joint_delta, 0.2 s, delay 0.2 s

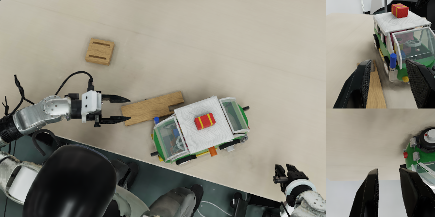R joints -2 -111 33 20 -89 -7 -50, 258 -372 123, 59 27 -76, -36 93 5, 24. L joints -13 75 -15 -36 -61 10 -23, 242 46 167, 41 -89 -20, -91 -40 -6, 40. Camera 55 -128 928, 28 11 -95, 36 -93 0

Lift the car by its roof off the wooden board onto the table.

R500500500500500500500499 L511519532542475481452501
